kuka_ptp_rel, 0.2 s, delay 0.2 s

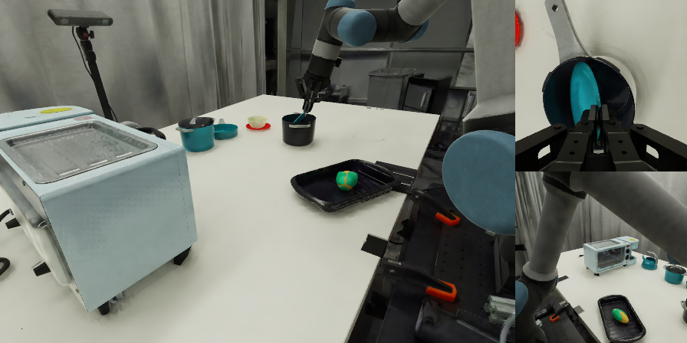R joints -226 -65 100 -133 -77 33, 576 -322 124, 25 6 -97, -94 -20 -26, 3. Camera 187 496 348, 52 -72 -45, -82 -58 -3

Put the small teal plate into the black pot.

GRIP(0.4)
